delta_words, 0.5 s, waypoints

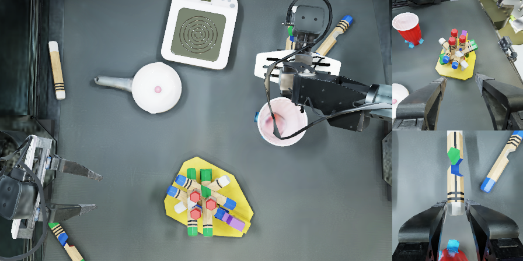R 156 773 203, 9 88 47, 99 -3 -13, 22. L -205 605 -59, 83 53 -16, -19 0 -98, 37. Camera 863, -5 100 7, 100 6 0

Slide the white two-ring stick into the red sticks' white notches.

R left 21 up 57 near 59 tipnear 7 ccw 31 tipleft 8 close 22 L right 0 open 1
